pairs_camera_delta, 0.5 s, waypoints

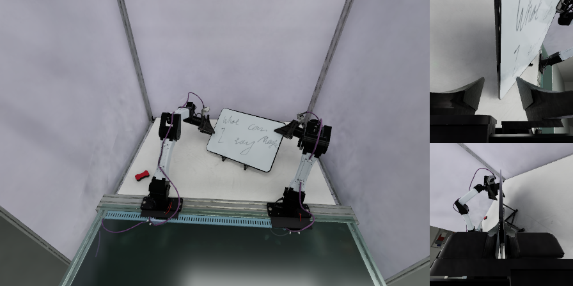R 355 -74 1153, -78 -43 47, 37 28 88, 5. L -19 -72 1297, 93 28 24, 26 -5 -96, 74. Camera 894, 0 -75 -66

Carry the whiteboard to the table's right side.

R: position x=+35 y=+20 z=-23 rotation rx=+0.5 ry=+10.7 rz=+10.1 grip=-5 | L: position x=-30 y=-58 z=-24 rotation rx=+21.2 ry=-3.8 rz=-4.8 grip=-1
